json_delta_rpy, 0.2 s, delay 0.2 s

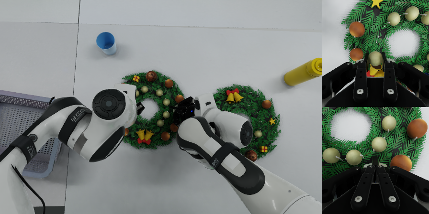R 556 -58 31, 30 54 -79, 87 -48 0, 0. L 501 109 94, -1 1 -100, 63 -77 -1, 28. Camera 435 1 867, 15 -1 -99, 2 -100 1

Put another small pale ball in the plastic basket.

{"left": {"position": {"x": -2.4, "y": 16.9, "z": 29.1}}}
